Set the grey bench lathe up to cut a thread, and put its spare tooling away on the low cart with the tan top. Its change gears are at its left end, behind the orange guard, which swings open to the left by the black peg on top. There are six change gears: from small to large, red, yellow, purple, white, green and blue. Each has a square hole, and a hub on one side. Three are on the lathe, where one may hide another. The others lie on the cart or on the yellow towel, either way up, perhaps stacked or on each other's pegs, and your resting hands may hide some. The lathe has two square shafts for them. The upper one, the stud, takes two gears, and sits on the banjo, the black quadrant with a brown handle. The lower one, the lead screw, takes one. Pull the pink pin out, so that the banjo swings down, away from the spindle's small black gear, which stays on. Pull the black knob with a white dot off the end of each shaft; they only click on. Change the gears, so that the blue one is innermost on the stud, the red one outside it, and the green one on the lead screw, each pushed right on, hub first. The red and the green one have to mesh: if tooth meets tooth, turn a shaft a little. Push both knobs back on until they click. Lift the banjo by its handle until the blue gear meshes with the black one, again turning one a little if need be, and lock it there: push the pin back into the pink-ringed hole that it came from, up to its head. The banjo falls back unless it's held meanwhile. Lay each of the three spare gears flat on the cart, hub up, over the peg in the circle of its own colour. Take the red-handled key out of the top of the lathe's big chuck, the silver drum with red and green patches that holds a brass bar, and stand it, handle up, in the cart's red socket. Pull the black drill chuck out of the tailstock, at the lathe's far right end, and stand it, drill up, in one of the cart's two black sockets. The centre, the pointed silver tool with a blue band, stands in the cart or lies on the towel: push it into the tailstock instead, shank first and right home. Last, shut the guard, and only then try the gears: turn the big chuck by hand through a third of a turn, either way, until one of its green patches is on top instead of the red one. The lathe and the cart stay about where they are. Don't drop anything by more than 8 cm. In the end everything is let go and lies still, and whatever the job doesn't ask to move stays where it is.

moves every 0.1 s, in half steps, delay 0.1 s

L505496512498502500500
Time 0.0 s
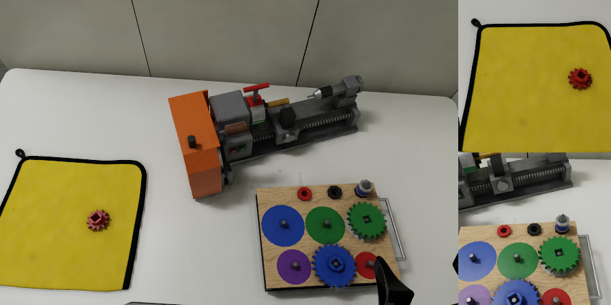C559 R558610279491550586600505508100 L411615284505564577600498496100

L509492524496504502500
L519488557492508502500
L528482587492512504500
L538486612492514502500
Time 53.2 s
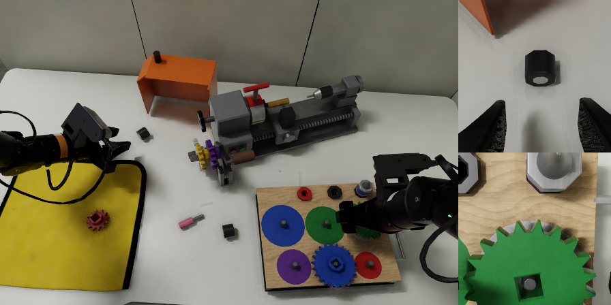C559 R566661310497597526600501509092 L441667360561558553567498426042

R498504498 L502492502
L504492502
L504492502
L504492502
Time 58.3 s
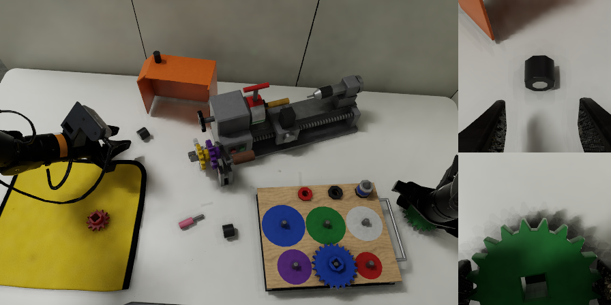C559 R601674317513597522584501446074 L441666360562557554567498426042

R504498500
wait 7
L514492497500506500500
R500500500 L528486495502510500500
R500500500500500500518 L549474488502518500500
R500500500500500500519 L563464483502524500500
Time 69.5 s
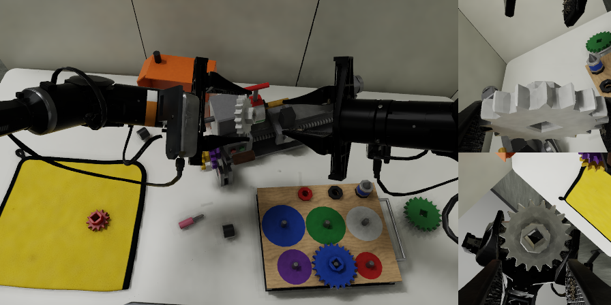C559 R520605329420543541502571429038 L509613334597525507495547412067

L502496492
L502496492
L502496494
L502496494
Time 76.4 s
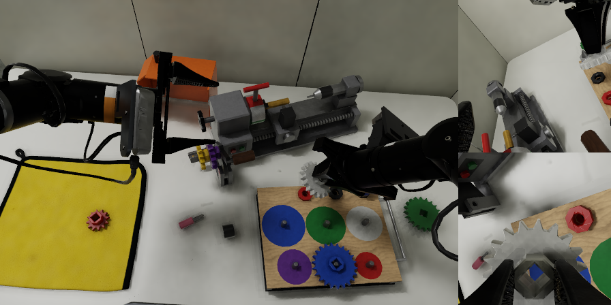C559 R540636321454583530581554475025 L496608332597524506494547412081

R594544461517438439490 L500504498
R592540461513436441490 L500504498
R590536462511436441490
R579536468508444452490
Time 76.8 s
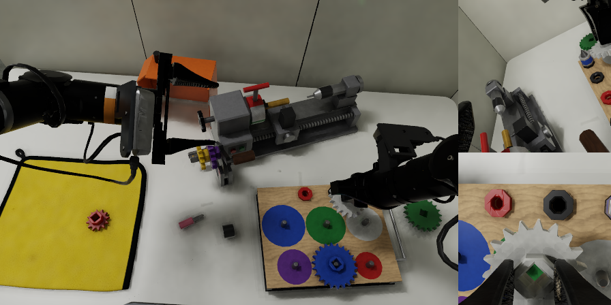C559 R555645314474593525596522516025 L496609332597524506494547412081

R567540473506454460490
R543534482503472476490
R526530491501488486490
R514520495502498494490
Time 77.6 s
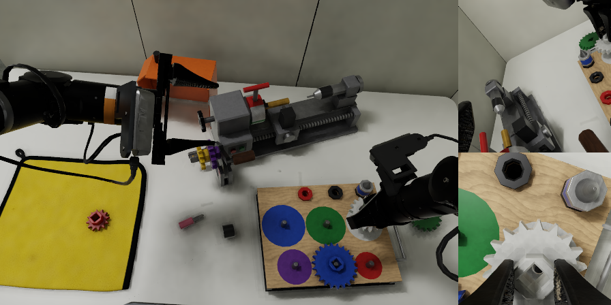C559 R564651311487596524591502541025 L496609332597524506494546412081

R508506494
R508506494
R508506494
R508506494
R508506494
R506506496
R506504498
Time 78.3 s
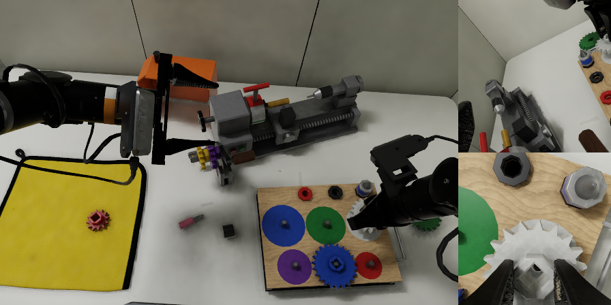C559 R564652311487596524591502540025 L496609332597524506494546412081

R504502498
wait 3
R504502498
R504502496
R504504494
R504508496498500498490
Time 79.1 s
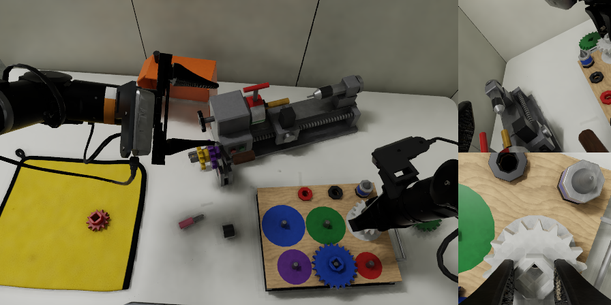C559 R565652310488596524592502540025 L496609332597524506494546412081

R502510498
R502512500
R500512500
R498510500
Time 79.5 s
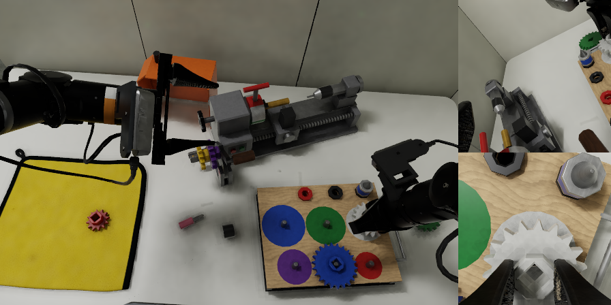C559 R565654309488597523592501540025 L496609332597524506494546412081

R498508500
R498506500
R498508500
R498508500
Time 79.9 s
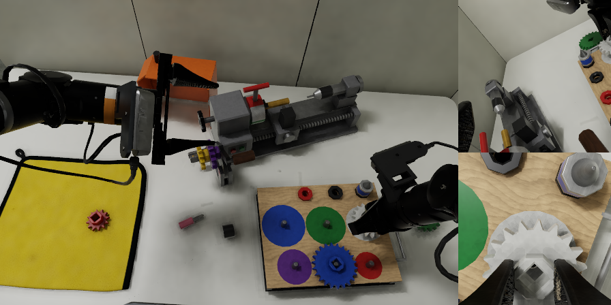C559 R565655309489597523592501540025 L496609332597524506494546412081

R498510500
R496516500
R496516500
R496520498
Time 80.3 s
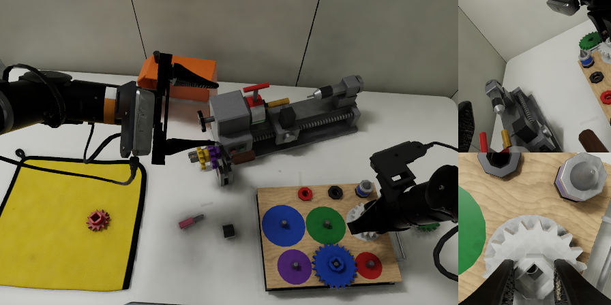C559 R565656310489596524592501539025 L496609332597524506494546412081

R498522498
R498520498
R498514498
R498512498
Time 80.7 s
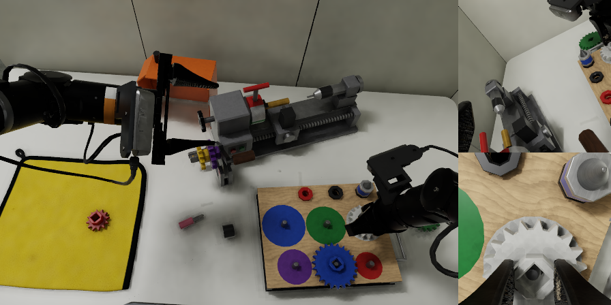C559 R565659310489597524592501539025 L496609332597524506494546412081

R498508498
R498506498
R498504498
R498504498
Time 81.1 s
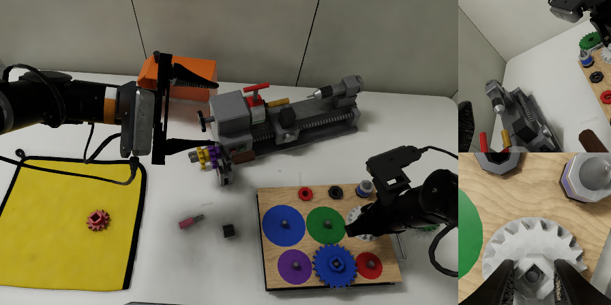C559 R565659310489597524592501540025 L496609332597524506494546412081

R498504498
R498504498
R498504498
R498504498
R498504498
R500502498
R500500500
R500500500500500500518
R500500500500500500518
R500500500500500500514
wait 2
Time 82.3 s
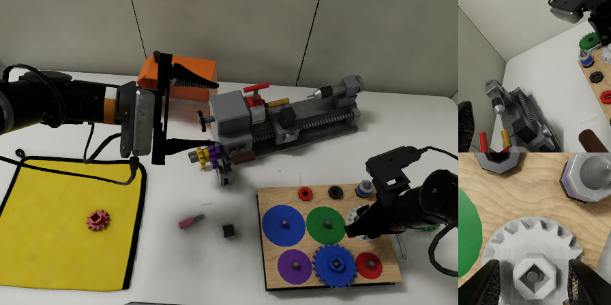C559 R565660310489597523592501540041 L496609332597524506494546412081

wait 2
R500486496
R502474494
R501444484
R501420480
R480426467500494500500
R460448452500490500500
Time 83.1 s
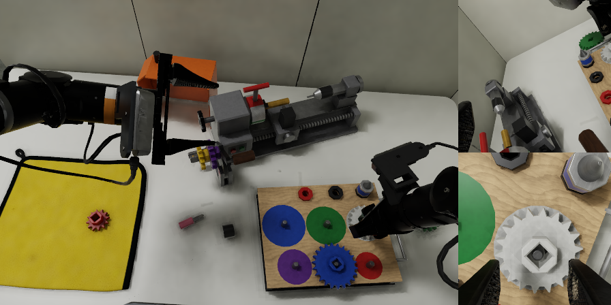C559 R565652307488597523591501541041 L496609332597524506494546412081

R443464445500486500500
R458478458498490500500
R464490454498492500500
R466498454498490500500
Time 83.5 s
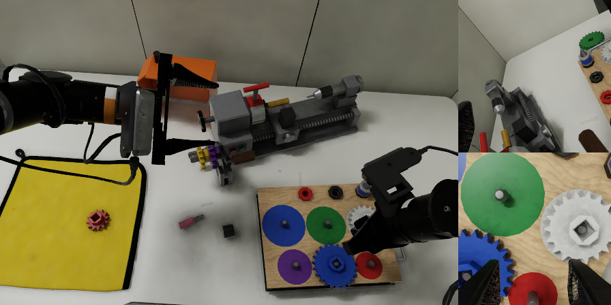C559 R557646300486597522588501548041 L496609332597524506494546412081

R465500450498490500500
R470500455498490500500
R476498463500492500500
R481498471
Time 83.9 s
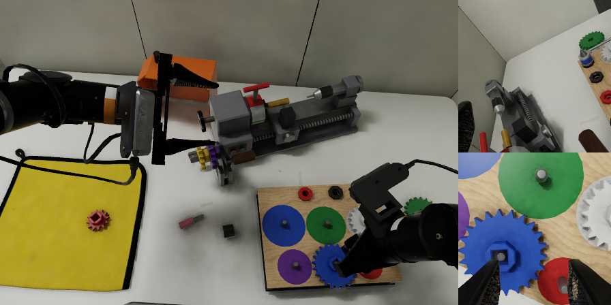C559 R552647293485597521585502553041 L496609332597524506494546412081

R489498481
R491498482500498500500
R493498482
R493500480500496500500
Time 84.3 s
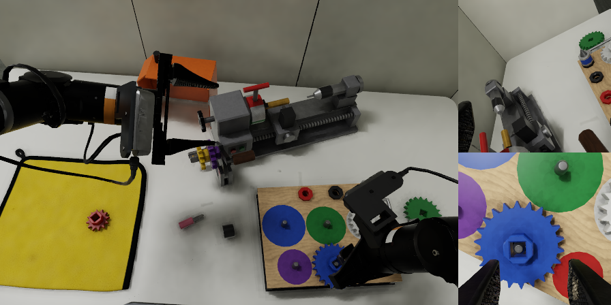C559 R550647290484597521584502555041 L496609332597524506494546412081

R493500480
R493500480500496500500
R493498484
R497498488
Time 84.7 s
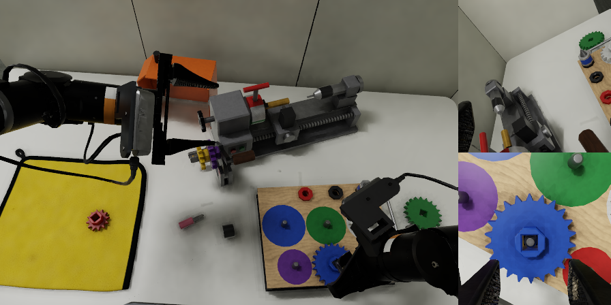C559 R549647287484597520582502557041 L496609332597524506494546412081

R500498492
R500498494
R500498496
R500496496
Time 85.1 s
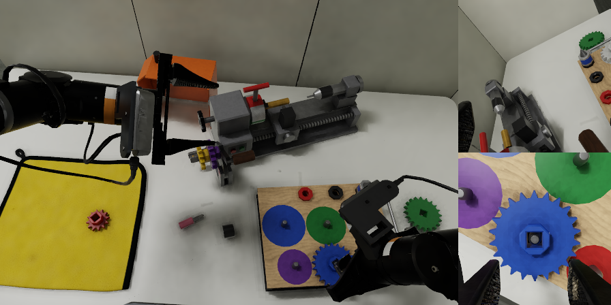C559 R548648287483597520582502557041 L496609332597524506494546412081

R500496496
R500496496
R502496498
R502496498
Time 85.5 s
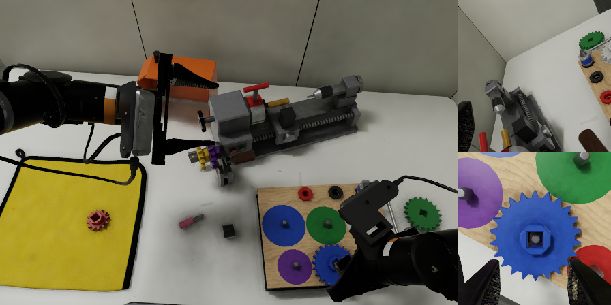C559 R548647287483597520582502557041 L496609332597524506494546412081

R502498496
R500496496
R500496496
R500496498
R502496498
R502496498
R502496498
R500496498
R500496498
R500496498
R502496498
R502496498
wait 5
